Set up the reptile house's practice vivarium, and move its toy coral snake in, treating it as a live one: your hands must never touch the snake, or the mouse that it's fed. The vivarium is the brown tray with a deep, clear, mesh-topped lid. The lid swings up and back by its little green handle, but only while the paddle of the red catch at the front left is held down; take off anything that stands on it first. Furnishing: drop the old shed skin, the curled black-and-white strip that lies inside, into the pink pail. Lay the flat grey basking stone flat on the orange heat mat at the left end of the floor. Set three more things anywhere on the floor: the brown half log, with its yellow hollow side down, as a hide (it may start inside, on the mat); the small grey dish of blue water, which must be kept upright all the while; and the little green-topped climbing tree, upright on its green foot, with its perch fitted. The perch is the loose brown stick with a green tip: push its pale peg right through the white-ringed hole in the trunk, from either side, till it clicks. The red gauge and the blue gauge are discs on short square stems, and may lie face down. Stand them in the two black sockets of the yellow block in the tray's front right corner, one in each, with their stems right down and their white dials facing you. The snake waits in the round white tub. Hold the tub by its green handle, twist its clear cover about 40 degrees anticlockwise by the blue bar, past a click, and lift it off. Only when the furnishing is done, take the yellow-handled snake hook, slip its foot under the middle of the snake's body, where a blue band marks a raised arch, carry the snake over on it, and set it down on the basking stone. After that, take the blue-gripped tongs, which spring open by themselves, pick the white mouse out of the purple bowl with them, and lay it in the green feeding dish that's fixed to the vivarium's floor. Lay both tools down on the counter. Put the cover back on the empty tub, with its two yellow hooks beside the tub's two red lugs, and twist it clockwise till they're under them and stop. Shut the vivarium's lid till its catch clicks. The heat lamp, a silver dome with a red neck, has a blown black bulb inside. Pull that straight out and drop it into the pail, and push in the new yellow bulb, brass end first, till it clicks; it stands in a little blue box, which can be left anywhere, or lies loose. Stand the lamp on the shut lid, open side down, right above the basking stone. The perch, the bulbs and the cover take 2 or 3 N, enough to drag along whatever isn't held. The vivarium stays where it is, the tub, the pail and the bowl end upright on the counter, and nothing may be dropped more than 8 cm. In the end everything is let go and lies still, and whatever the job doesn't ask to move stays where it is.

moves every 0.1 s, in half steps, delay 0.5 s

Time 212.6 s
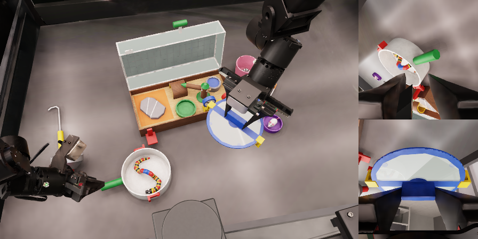C561 R533630320463583459576502435046 L452658292562576521423553535032

R549482503497500497490 L466490526497488518500
R558476507497504497490 L462492527497484520500
R575470514497506495490 L452488539500482525500
R552480506497502495490 L466494528501488519500
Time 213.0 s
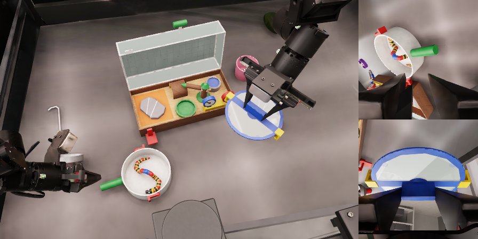C561 R543626323461583461573502431046 L448655296558578524418555517032

R547482502497502497490 L466498528499488518500
R558476507495504497490 L458500534499486520500
R575472514497506495490 L446498546502482525500
R551482503495502495490 L460498535503488519500
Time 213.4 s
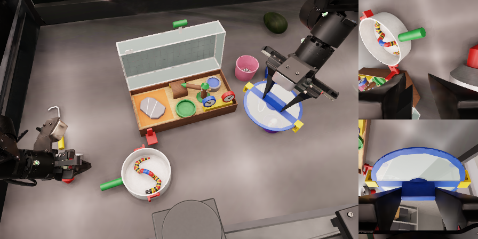C561 R553622326459583463569502428046 L442652301547584527412547509032

R546482498495500497490 L463502531501488521500
R557476505494502498490 L457504536500484523500
R574474509495506497490 L448506546501482527500
R552484499493504496490 L460506533501488519500
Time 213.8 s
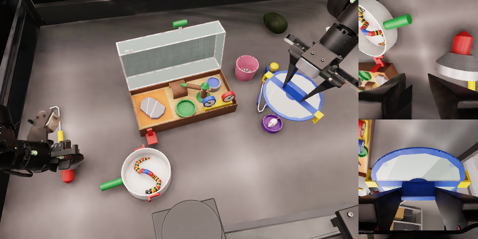C561 R563617330458584466566503425046 L437651306536588530407538501032

R518494488492498498490 L458518532501486521500
R502502484492496498490 L450530538500482523500
R501502488494496498490 L447532544502482525500
R503502488495498497490 L452530539502484523500
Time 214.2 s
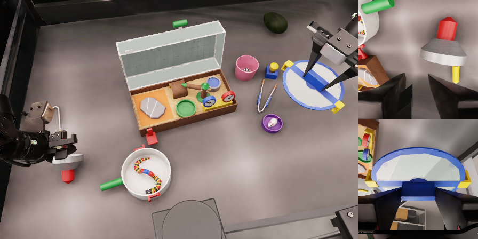C561 R571613333457584468564503423046 L432652311526591532404529495032

R503504488495498497490 L463528529501488519500
R503504490 L469526523500490515500
R500502494 L474520520501492513500
R499500496 L476516519501492511500
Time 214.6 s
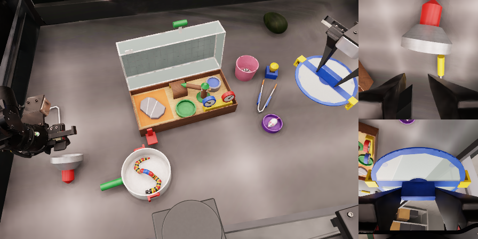C561 R577611335456584468562503422046 L425655317513594533403518487032

L479512517503494511500
L479512515503494511500
L480510513501494511500
L480510513502494509500
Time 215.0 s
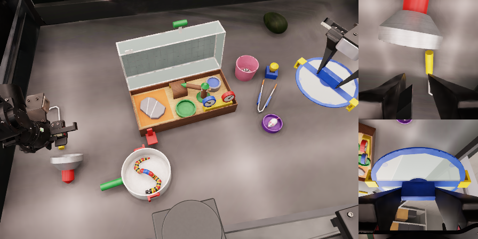C561 R577611334457584467563501422046 L419661322501594533402508479032

L480510513502496509500
L485506510502496509500
L485502508502498507500
L487498509502498507500
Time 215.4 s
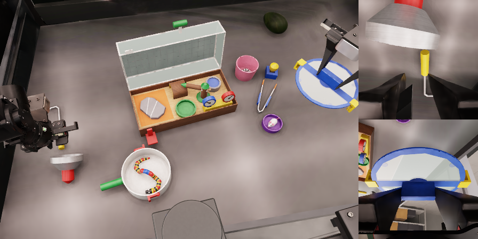C561 R577612333458584466563500422046 L417664324497594533403505477032

L490498508
L488498505
L488498505
L492500506
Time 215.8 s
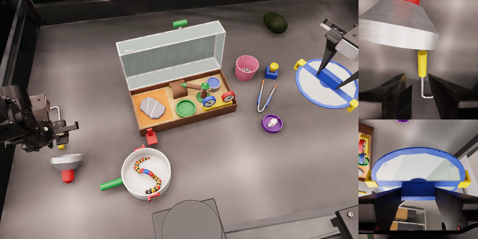C561 R577612333458584466563500422046 L416666325495594533403503476032

L495500503
hold
hold
hold
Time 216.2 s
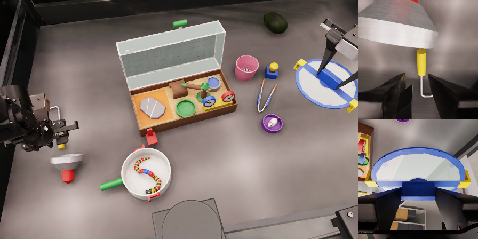C561 R577612333458584466563500422046 L416666325494594534403502475032

hold
L499516502512500503500
L498530506523500506500
L496538507519500505500
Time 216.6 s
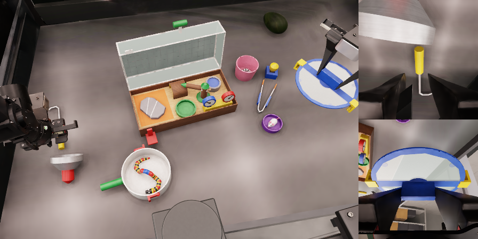C561 R577612333458584466563500422046 L415665326492594534403501475032

L494534515514500502500
L493526519508500500500
L496520514
L499516510
L500512508
L501506504
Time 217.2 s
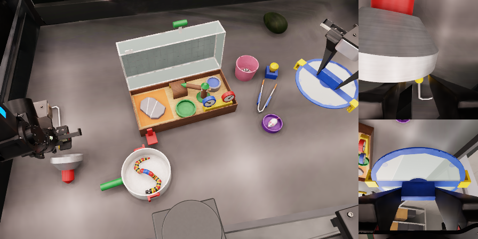C561 R577612333458584466563500422046 L415672326489590542403500475032

hold
L501500502501500498469
L501500502501500498469
L501500502501500498482
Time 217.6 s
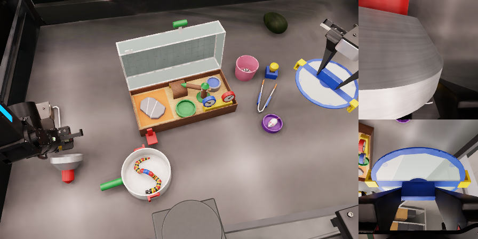C561 R577612333458584466563500422046 L414676328488589544403500475032

L502500501500500500486
L502500501500500500486
L500500500500500500486
L500488500
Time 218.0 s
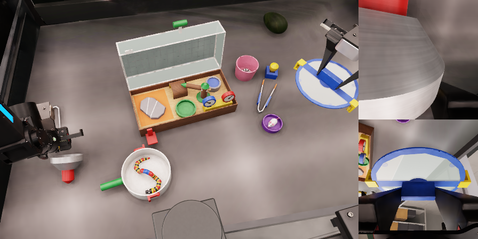C561 R577612333458584466563500422046 L414676328488589544403500474019

L500476500
L499456502
L498440506
L499458504
L499482502
hold
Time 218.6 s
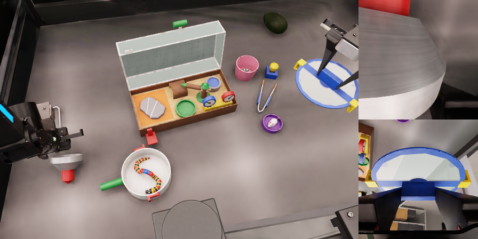C561 R577612333458584466563500422046 L414676328489589544403501474015

hold
hold
hold
hold
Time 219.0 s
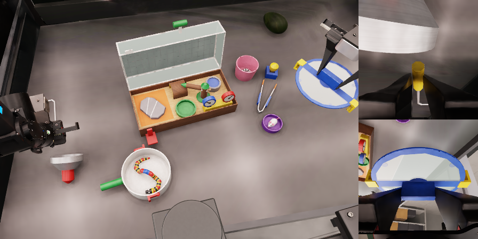C561 R577612333458584466563500422046 L414668329489589545403501474015

hold
hold
hold
L510454492497508503490
L523410483492516506490
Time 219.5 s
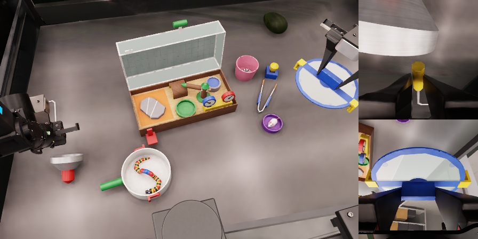C561 R577612333458584466563500422046 L414668328489589544403501474015

L529382485491522510490
L530384479487522511490
L538410465482526512490
L547430457480528513490
L549460455477532515490
L543478462477536517490
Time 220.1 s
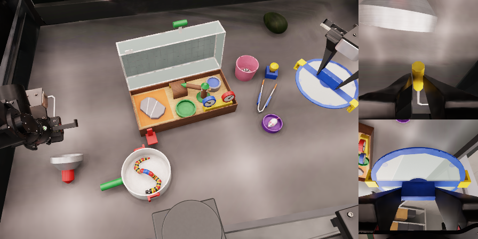C561 R577612333458584466563500422046 L417656327490590543402499480015

L541492463476536519490
L544498460476538519490
L546500461479538517490
L548502461479538517490
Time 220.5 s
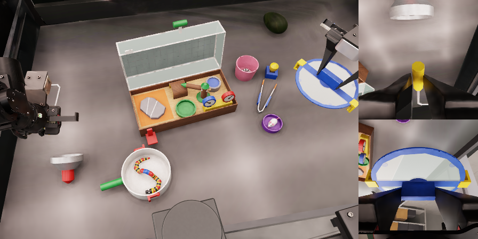C561 R577612333458584466563500422046 L423640322490592538401492494015

L548500461478536519490
L548500461478536519490
L546500459479536517490
L544502460477536517490
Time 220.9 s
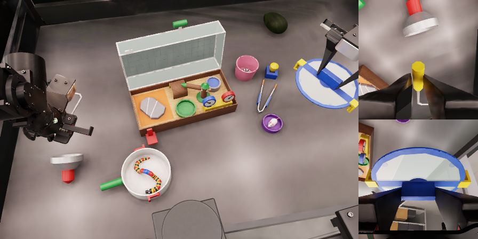C561 R577612333458584466563500422046 L432636316488595527403483519015

L526500474484522512490
L523500477487520511490
L522500479489520511490
L527500478487522511490
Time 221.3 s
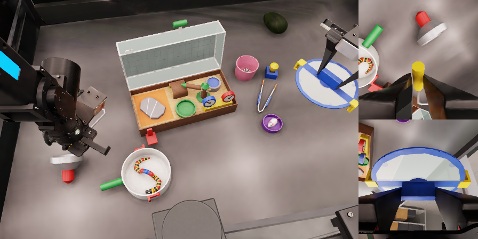C561 R577612333458584466563500422046 L444636308483597518415477547015

L517500484490514508490
L503502490483550510490
L497502495476588512490
L497502497469614515490
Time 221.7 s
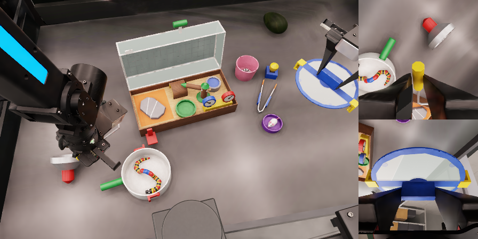C561 R577612333458584466563500422046 L450636303478597512425476562015

L499502498467622514490
L499502498467624516490
L499502496467624516490
L499510496477580510490
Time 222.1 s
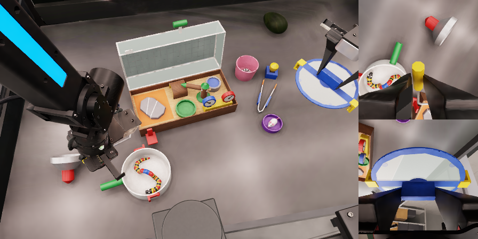C561 R577612333458584466563500422046 L453636301476597509443478579015

L498518493486538505490
L497522495494510500490
L499520498
L499518498
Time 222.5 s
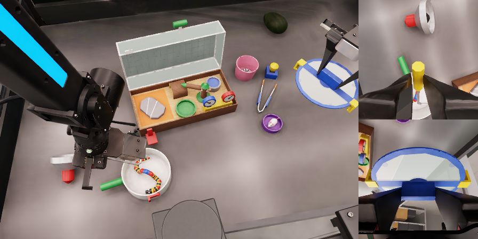C561 R577612333458584466563500422046 L453636302475596510513493599015

L501518498
L501516498
L499510496
L499506496
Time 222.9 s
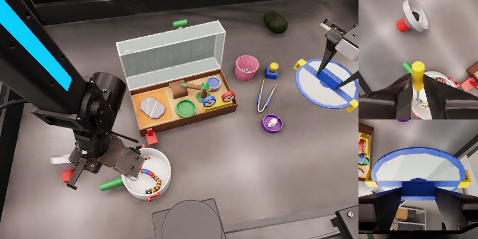C561 R577612333458584466563500422046 L453638301474596510537500593015

L499504496
L500504494
L500504494
L500504494
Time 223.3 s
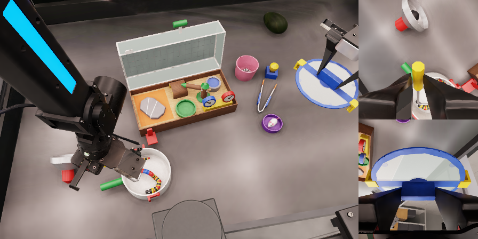C561 R577612333458584466563500422046 L453641302475596510537500593015

L499502496
hold
hold
hold
hold
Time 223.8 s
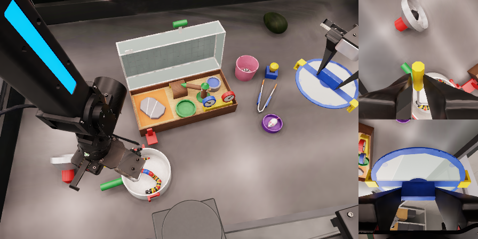C561 R577612333458584466563500422046 L453641302475596510537500593015

hold
L500512500
L502524501502500501490
L501530502
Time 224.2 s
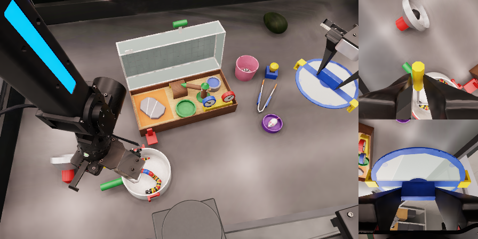C561 R577612333458584466563500422046 L452642301475596509537501593015

L500530506
L500528506
L500528506
L500528506
L501528504
L503520511
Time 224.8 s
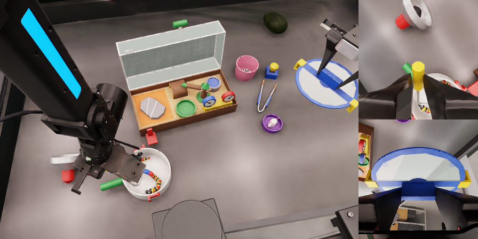C561 R577612333458584466563500422046 L453646301475596508537502593015

L508514517
L512506524
L513502522
L513500522
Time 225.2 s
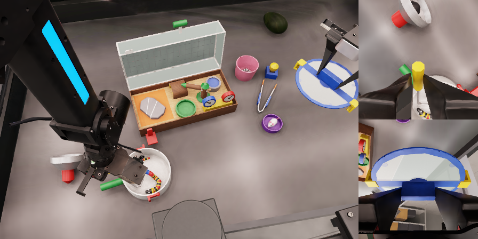C561 R577612333458584466563500422046 L453652301475596509537501593015

L513500520
L508502510
hold
L499492496
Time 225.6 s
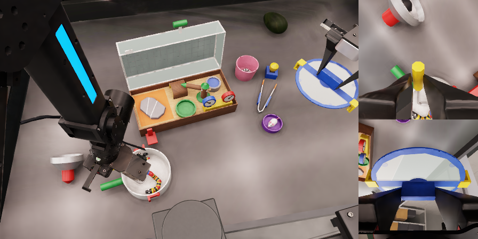C561 R577612333458584466563500422046 L454654304475596510538500593015

L499480496
L499470498
L499466498
L499456498
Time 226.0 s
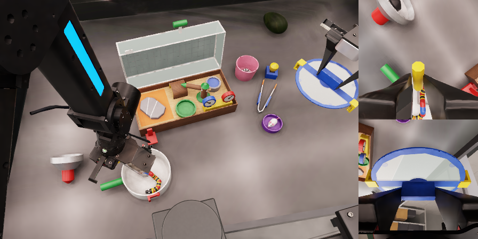C561 R577612333458584466563500422046 L457654309475596510538500593015

L499448496
L499442498
L499442496
L497444495
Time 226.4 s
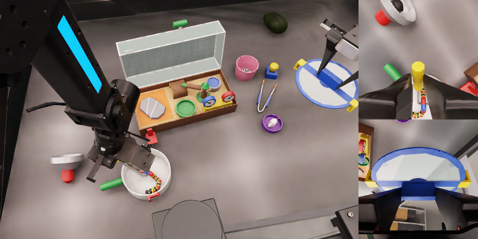C561 R577612333458584466563500422046 L457651308475596510538501593015

L499444496
L499464496
L499486496
L497498495
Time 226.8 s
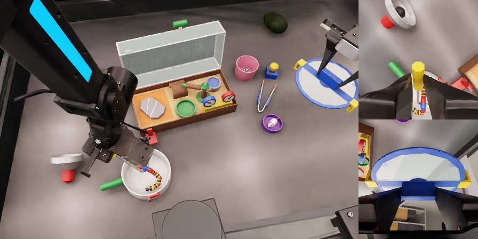C561 R577612333458584466563500422046 L457641308475596510538500593015

hold
hold
hold
hold
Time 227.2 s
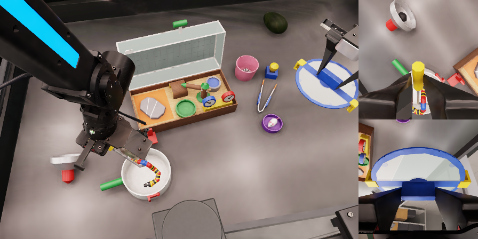C561 R577612333458584466563500422046 L457633309475596510538500593015

hold
hold
hold
L499492529502486501490
L497486559502474501490
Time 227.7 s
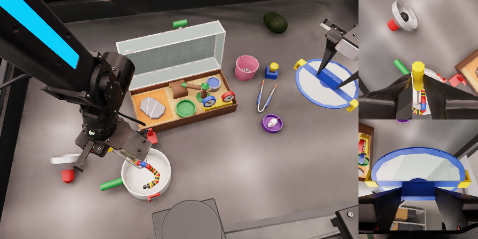C561 R577612333458584466563500422046 L456633308475596509537501593015

L495488557502476501490
L493492548498474501490
L494494552494470500490
L495494548498472499490
L495496548498472499490
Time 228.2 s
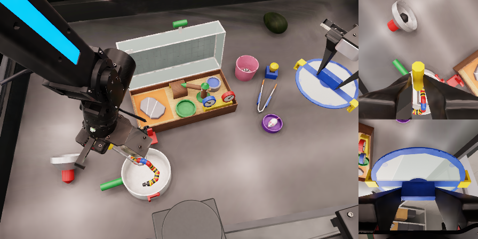C561 R577612333458584466563500422046 L456632311474596509533500594015

L498502555496468499490
L498502547498474499490
L500506546496472499490
L504510555496470499490
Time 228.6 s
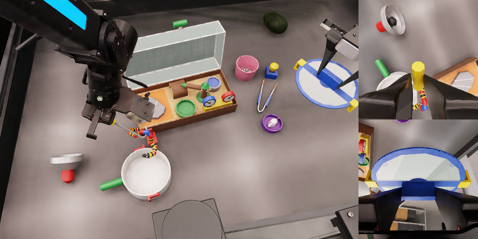C561 R577612333458584466563500422046 L456630324473596506517499599015

L505516559498468499490
L502520548496468499490
L502534525494480498490
L500546506496490499490
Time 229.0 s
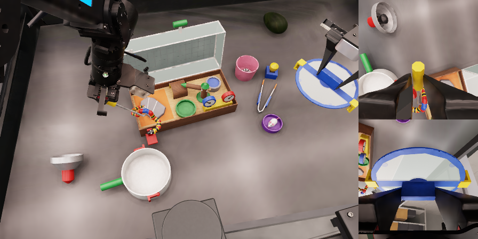C561 R577612333458584466563500422046 L455629333472596502501498600015

L501548496
L502542501
L502532507
L501528504
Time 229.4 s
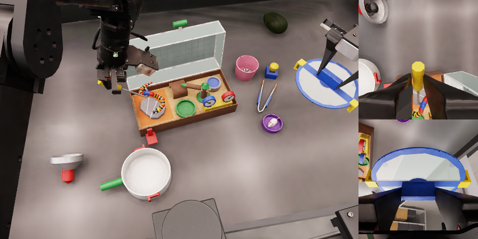C561 R577612333458584466563500422046 L457632346472596497482498598015

L501528502
L501528504
L499528502
L499528502
